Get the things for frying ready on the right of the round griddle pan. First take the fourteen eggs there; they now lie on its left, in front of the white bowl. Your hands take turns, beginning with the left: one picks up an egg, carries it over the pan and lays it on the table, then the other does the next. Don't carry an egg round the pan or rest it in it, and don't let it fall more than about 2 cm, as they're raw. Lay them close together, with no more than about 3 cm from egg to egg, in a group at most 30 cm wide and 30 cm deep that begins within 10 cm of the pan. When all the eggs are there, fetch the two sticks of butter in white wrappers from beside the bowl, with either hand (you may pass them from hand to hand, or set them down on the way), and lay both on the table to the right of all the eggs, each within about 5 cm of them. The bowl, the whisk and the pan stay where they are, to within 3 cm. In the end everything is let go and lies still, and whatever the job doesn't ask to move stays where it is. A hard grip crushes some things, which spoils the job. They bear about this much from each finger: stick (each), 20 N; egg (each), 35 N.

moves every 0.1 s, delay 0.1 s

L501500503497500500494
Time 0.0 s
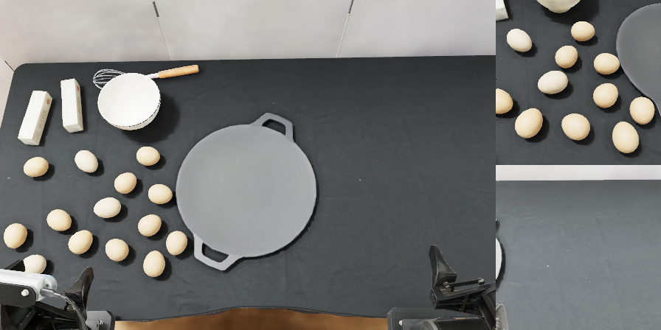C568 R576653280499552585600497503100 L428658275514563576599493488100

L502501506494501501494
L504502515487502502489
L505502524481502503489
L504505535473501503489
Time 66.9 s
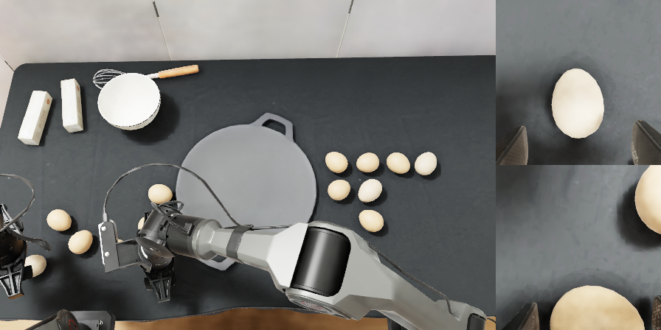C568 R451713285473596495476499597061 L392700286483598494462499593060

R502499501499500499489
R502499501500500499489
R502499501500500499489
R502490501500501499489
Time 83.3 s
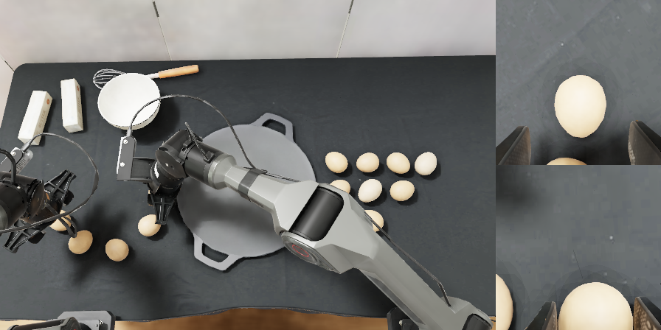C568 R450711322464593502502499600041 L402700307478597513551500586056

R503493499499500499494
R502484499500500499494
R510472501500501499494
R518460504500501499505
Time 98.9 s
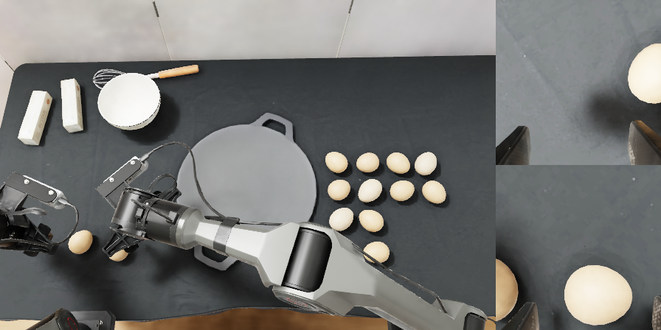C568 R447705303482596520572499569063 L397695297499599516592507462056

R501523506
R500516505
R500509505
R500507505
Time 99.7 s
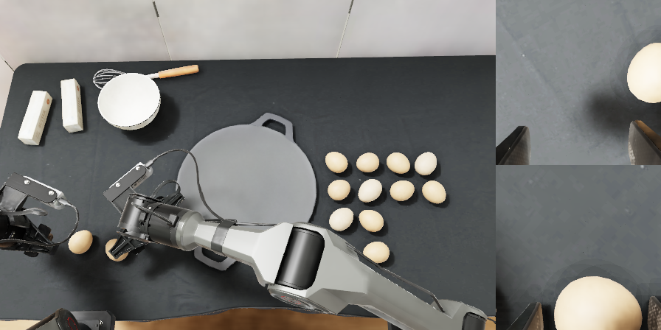C568 R447711304482596520572499569056 L397695296499599515592507462056

R500502502500500500489
R500502502500500500489
R500494504500500501489
R501485506500501501494
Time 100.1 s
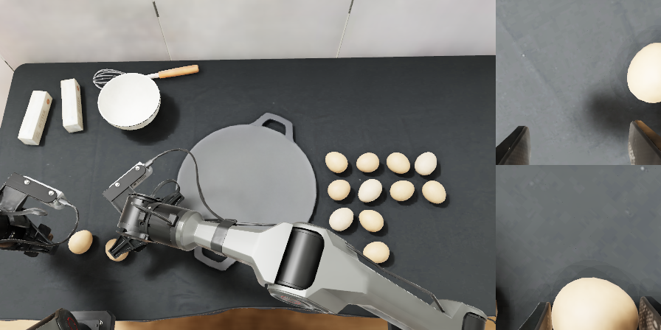C568 R447711304482596520572499569047 L397695296499599515592507462056

R506473505499501500494
R510462504499501500494
R526458505499504500505
R542462506499508500500
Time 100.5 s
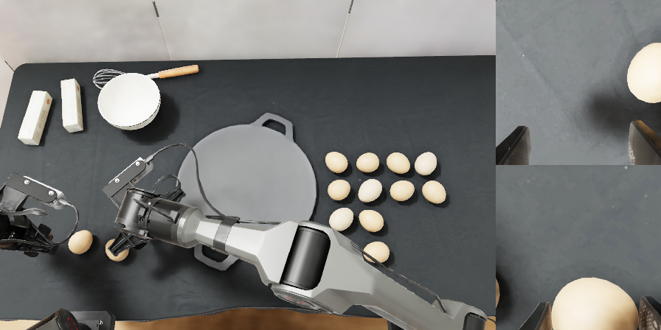C568 R450704304484597519573498568047 L397695296499599515592507462056

R563475508497514497500 L507502500499503499500
R574485511497518496500 L514504499499506498500
R581494512497521496500 L530508497496514497500
R582497511498523497500 L542512495494521497500
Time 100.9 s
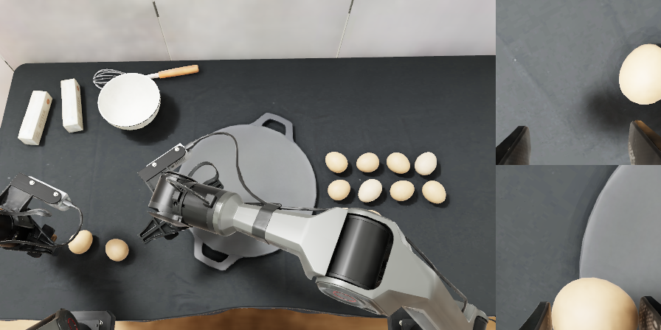C568 R470696305492598518582496557047 L400696296500599514590506457056

R582499510499525499500 L539512496494520497500
R581499508500526501500 L529512495494515497500
R581500507500527502500 L515507497496508498500
R581500506501529503500 L507504498498504499500
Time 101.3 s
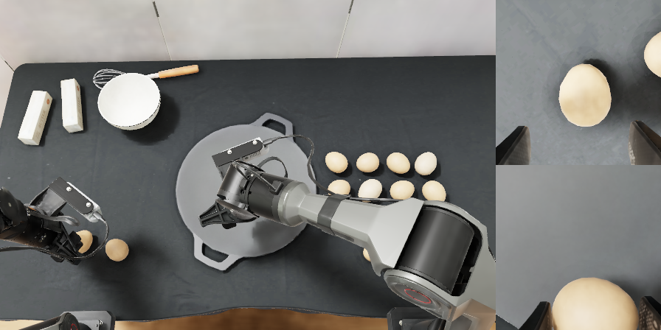C568 R499695308501599517594494532047 L411699295505600508580500440056

R581501504502531504500 L502501500
R582501503503533505500 L500500502
R582501501504535505500
R582501500504536506500 L500500502
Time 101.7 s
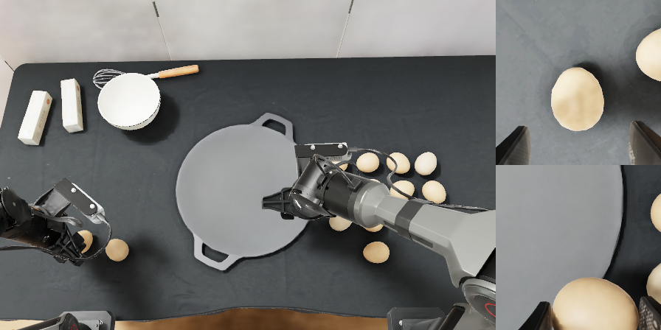C568 R527695309504598517600496497047 L412700295506600506579499438056

R581503498504539505500 L499499503
R581506497504541505500 L499499503
R577514495501540502500 L499499503
R573520494498539500500 L500499502
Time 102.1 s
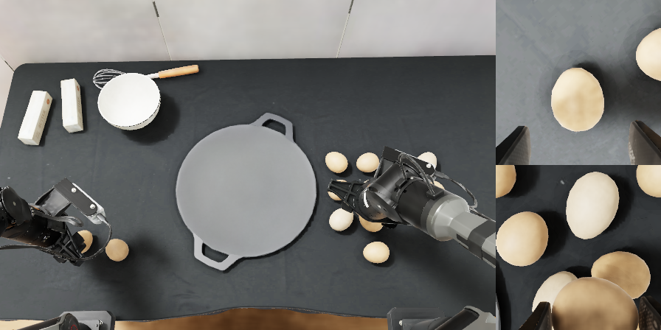C568 R554696308508598518588501453047 L412700295506600506578499438056

R554527494497527499500
R538531495497517500500
R520532497498507500500
R509530499499503501500
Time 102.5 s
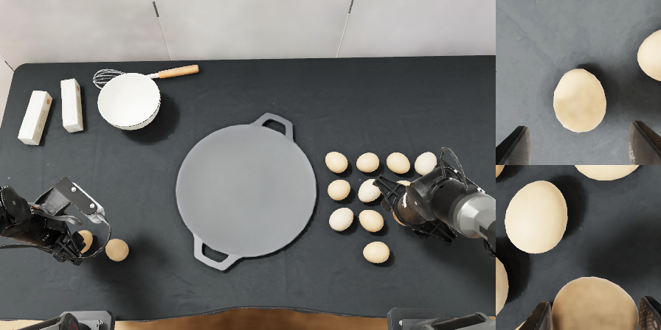C568 R572704307514598512570499429047 L412700296506600507578500437056

R502522501
R500516502500500500500
R500509501
R500506499
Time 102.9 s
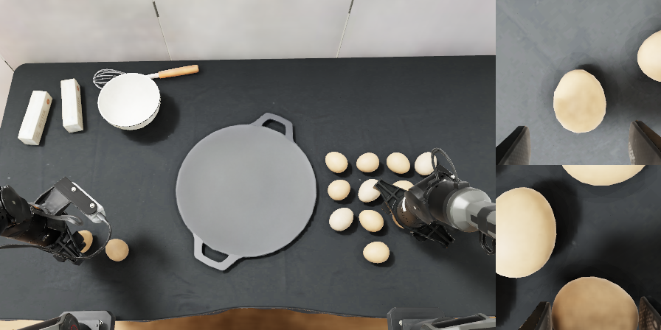C568 R573710307514598512569499428047 L412700296506600507578500438056

R500504497
R500504497
R500504497
R500504497
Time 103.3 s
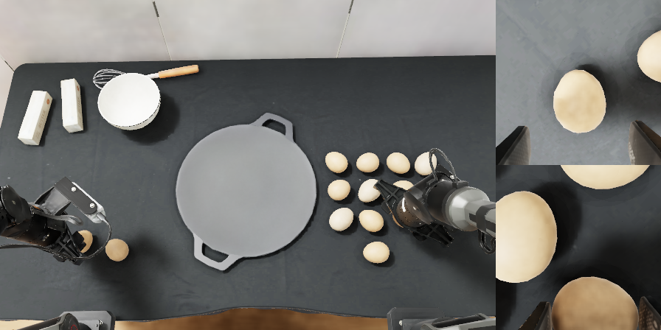C568 R573710308514598512569499428047 L412700296506600507578500438056

R500503497
R500502499
hold
hold
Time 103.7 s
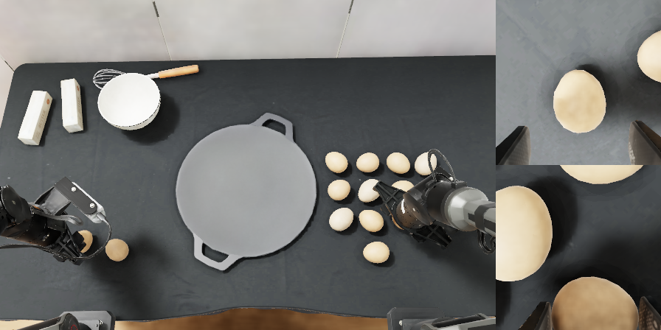C568 R573711307514598511569498428047 L412700296506600507578500438056

hold
hold
R500492501500500500514 L501506500
R500485503501500500510 L502513500
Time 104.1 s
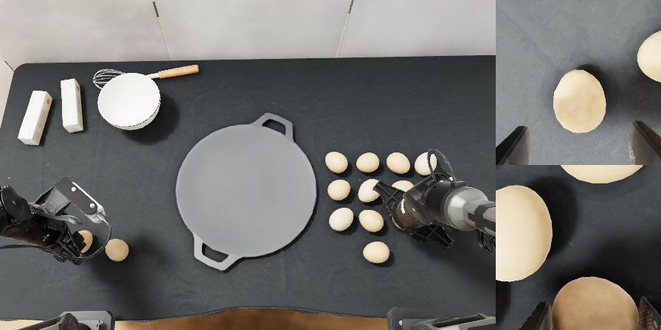C568 R573711307514598511569498428050 L412700296506600507578499438056

R499470503504500501500 L502522500
R498459503506499502500 L502529499
R499458508512500502500 L502530499
R500462514516501503500 L501527499
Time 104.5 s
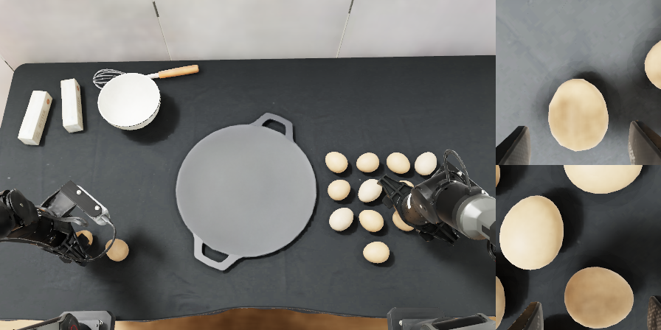C568 R573702308513598517569503428057 L413706296507600506579498438056

R499474533516502502500 L501520499
R499484549514503502500 L501514499
R498491557512503502500 L501509498
R499496558509502502500 L501505497
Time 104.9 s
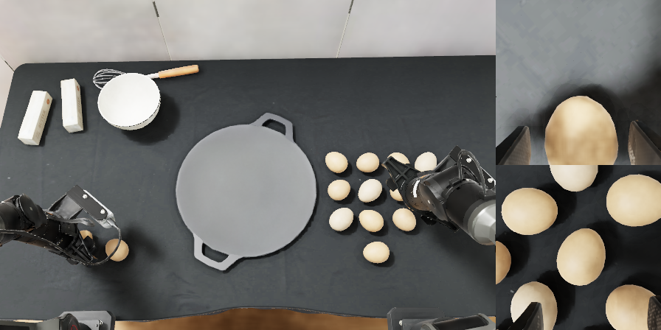C568 R572695318511594531568516428057 L413712296506600507579499438056

R499499543506502501500 L501503497500500500494
R500499531504501500500 L501502497499500500494
R501498517 L500502497499500500489
R501497510 L500502496499500500489
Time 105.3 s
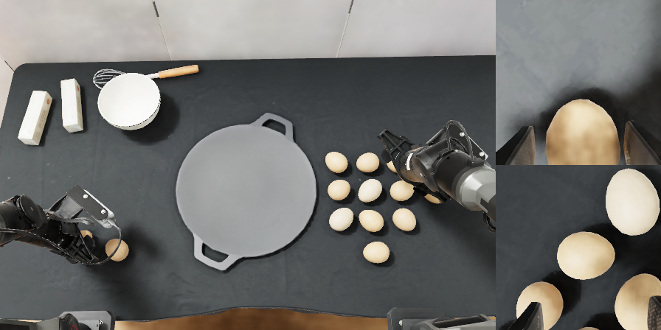C568 R572696330511593536566520428057 L413713297507600507579499439049

R501497506 L500502497499501500489
R501497505 L501502497499501500489
R501496505 L500494498500501501489
R501496505 L499486500500501501494
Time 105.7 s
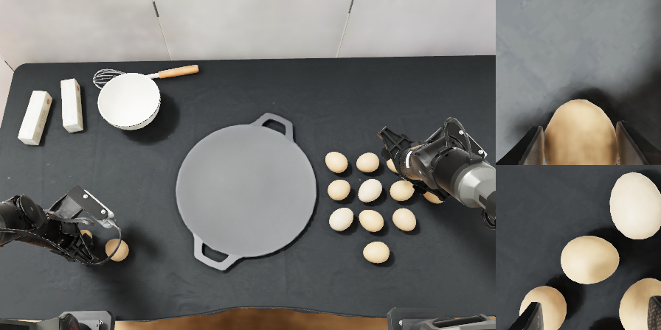C568 R572696331511593536566520428057 L413713297506600507579499439041

R500497504 L504471502502502501494
R500498503 L509460504504503502494
L530460512507513501505
L548466517509522500500
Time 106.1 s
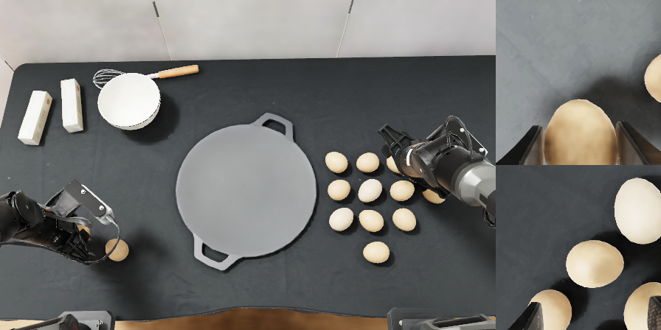C568 R572695332511592537566521428057 L415704298506599510577502436041

L566476522505528499500
L576483524501529499500
L581489522497525500500
L583494519494522501500
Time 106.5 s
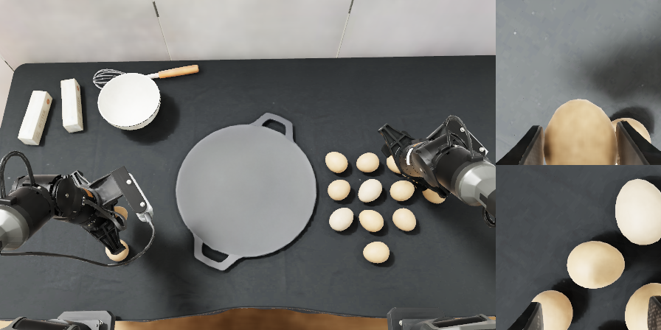C568 R572695333511592537566521428057 L437696306511599512553504415041

L584497513494518502500
L584497509495516502500
L584497502496512502500
L585497499497510502500
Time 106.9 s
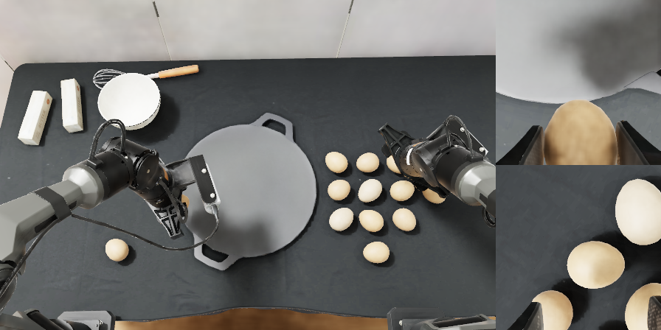C568 R572695333511592537566521428057 L466696311512599503533499405041

L585496493499508502500
L584496490500507502500
L583496484501505501500
L582496480502505500500
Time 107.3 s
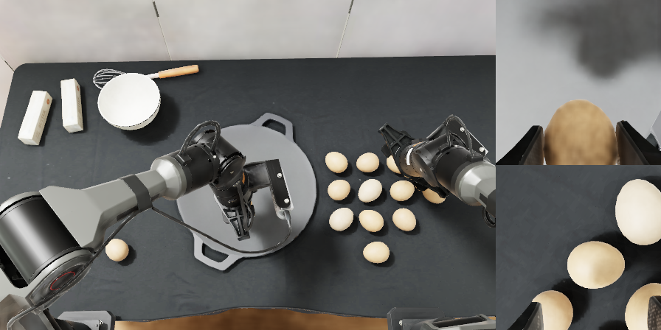C568 R572695333511592537566521428057 L496696309511599499522497403041

L581496475502504498500
L580497472503504497500
L575503470503504497500
L570508470503504498500
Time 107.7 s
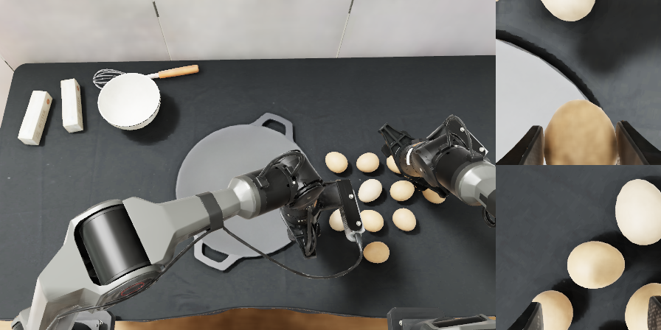C568 R572695333511592537566521428057 L524697301513599500516498401041

L554517476503503498500
L540523483503502499500
L520526492
L508526498502499500500
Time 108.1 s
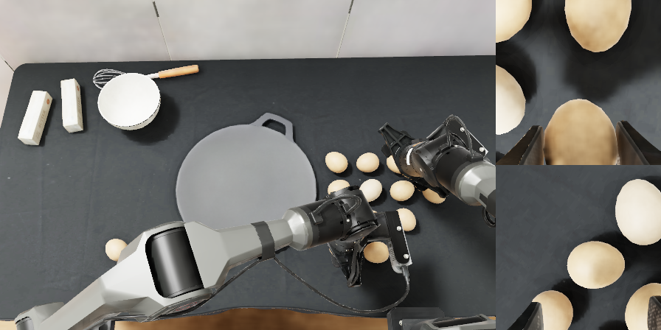C568 R572695333511592537566521428057 L541705291513599500512499401041

L504517502501499499500
L504510503
L503502504
L503498504
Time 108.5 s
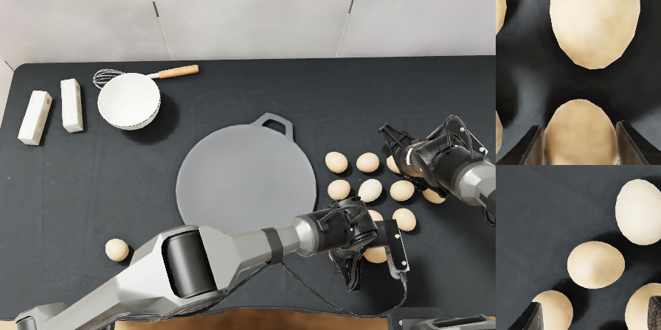C568 R572695333511592537566521428057 L542712291511599500512499401041

L503498504
L502498504
L502497504
L502497503
L502498503
L501498502
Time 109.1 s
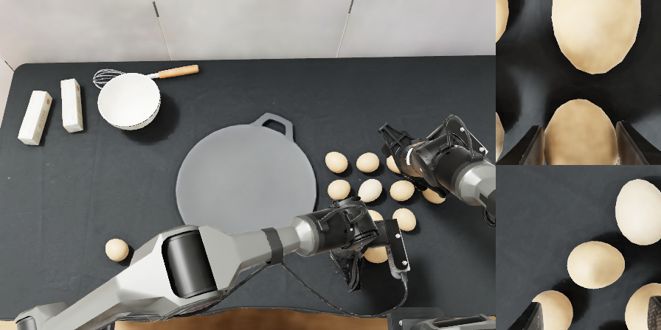C568 R572695333511592537566521428057 L542712291513599501512499401041

L500498502
L500498501
hold
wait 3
L501489500500500499514
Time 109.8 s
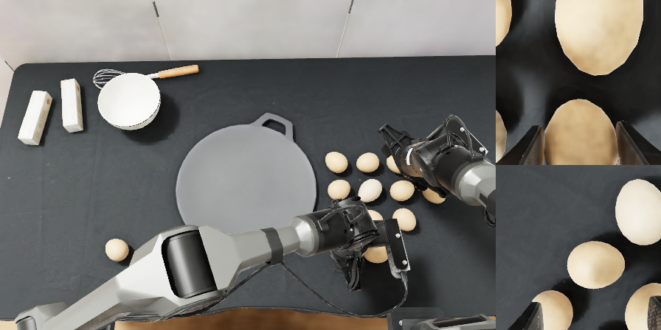C568 R572695333511592537566521428057 L542712291513599501512500401041

L502479500500500499510
L501465500501500498500
L500457499501500497500
L487461506500498498500
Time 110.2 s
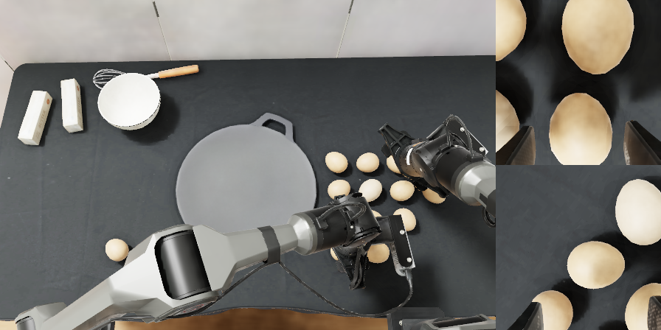C568 R572695333511592537566521428057 L543705292515599502512500401051

L476468512499495500500
L454480524497490504500
L438489533495485507500
L427496539494481508500
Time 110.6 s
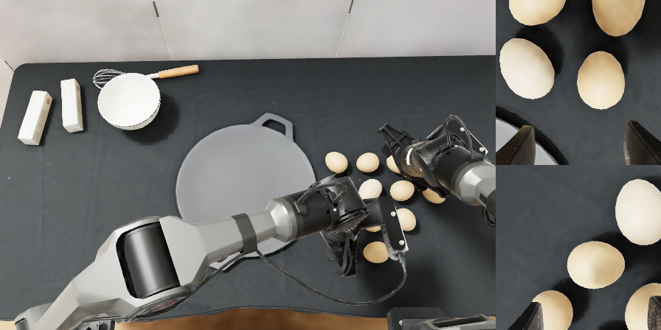C568 R572695333511592537566521428057 L534694297516599503519500402051

L423499540493479508500
R493500498500497500500 L423501539493477506505
R487500496499494500500 L424502538493475505505
R469499491498485499500 L425502538493473503500
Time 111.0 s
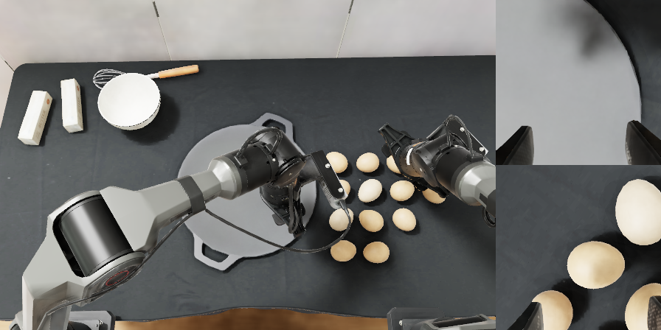C568 R572695333511592537567521428057 L508693311507600501542498409054

R453499485497477497500 L427502539494472502500
R435498479495466495500 L427502539495471500500
R425499474493459493500 L428502539496470499500
R420498472493455492500 L428502540497470498500
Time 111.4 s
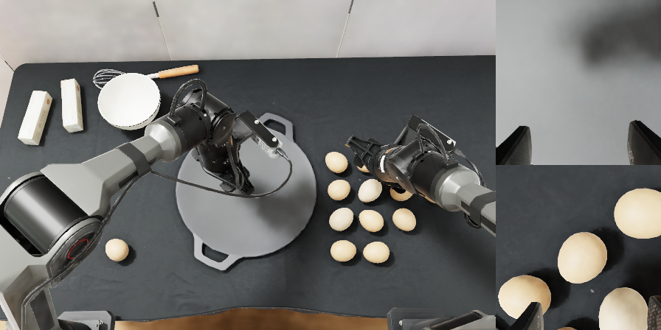C568 R555695328503593536585517450057 L482693325504600497569495428055

R418498473493454491500 L428502540498469498500
R419499473494453490500 L428502540499469497500
R419500472494453490500 L428502540500470497500
R419499472494452491500 L429502541502471496500
